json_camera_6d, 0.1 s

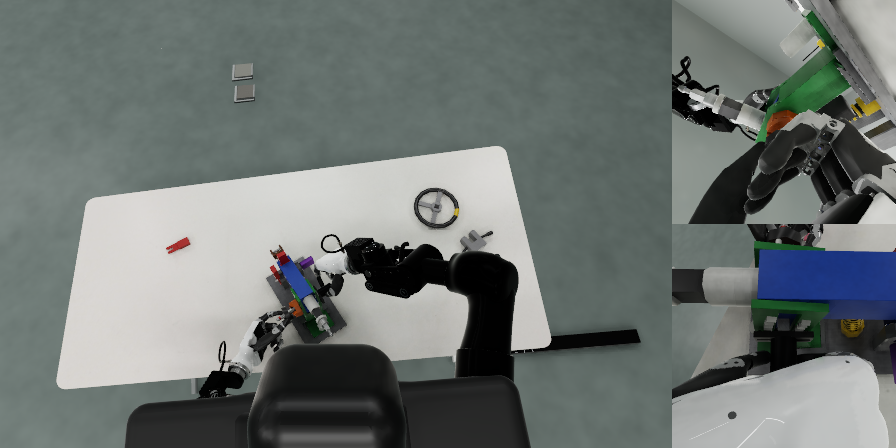R -28 169 1155, -36 79 49, -50 -61 61, 21, tips -36 125 220, -31 162 204, -40 120 159, -60 125 150, -80 130 142. L -123 229 1132, 71 -70 6, -33 -25 91, 36, tips 36 118 224, 31 170 207, 41 123 159, 61 128 151, 82 135 145. Camera 1224, -2 -41 -91
{"right": {"position": [-0.028, 0.169, 1.155], "rotation": [-0.784, 0.024, -0.621, -0.505, -0.607, 0.614], "gripper": 0.021, "thumb": [-0.036, 0.125, 0.220], "index": [-0.031, 0.162, 0.204], "middle": [-0.040, 0.120, 0.159], "ring": [-0.060, 0.125, 0.150], "little": [-0.080, 0.130, 0.142]}, "left": {"position": [-0.123, 0.229, 1.132], "rotation": [0.623, 0.663, 0.415, -0.334, -0.255, 0.908], "gripper": 0.036, "thumb": [0.036, 0.118, 0.224], "index": [0.031, 0.170, 0.207], "middle": [0.041, 0.123, 0.159], "ring": [0.061, 0.128, 0.151], "little": [0.082, 0.135, 0.145]}}

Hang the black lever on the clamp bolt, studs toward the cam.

{"right": {"position": [-0.028, 0.168, 1.155], "rotation": [-0.784, 0.024, -0.620, -0.504, -0.607, 0.614], "gripper": 0.000, "thumb": [-0.036, 0.124, 0.220], "index": [-0.031, 0.162, 0.204], "middle": [-0.040, 0.120, 0.159], "ring": [-0.060, 0.125, 0.150], "little": [-0.080, 0.130, 0.142]}, "left": {"position": [-0.119, 0.227, 1.133], "rotation": [0.622, 0.664, 0.414, -0.333, -0.254, 0.908], "gripper": 0.000, "thumb": [0.036, 0.117, 0.224], "index": [0.031, 0.170, 0.207], "middle": [0.041, 0.123, 0.159], "ring": [0.061, 0.128, 0.151], "little": [0.082, 0.135, 0.145]}}
